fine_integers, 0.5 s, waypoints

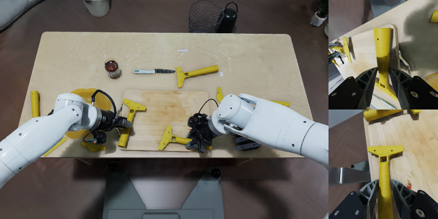R 362 -84 41, -15 48 -87, 96 -12 -23, 25. L 411 157 43, 17 -53 -83, 14 85 -51, 24. Camera 154 11 851, 38 1 -93, 6 -100 2
36173,-8378,4079,-20318,-16916,-2727,2465,41104,15727,4297,1293,28247,-8011,2429

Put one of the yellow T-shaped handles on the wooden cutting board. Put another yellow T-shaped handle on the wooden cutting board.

36159,-8406,3427,-20360,-16934,-2681,3814,41176,15880,3716,1272,28249,-7930,3492
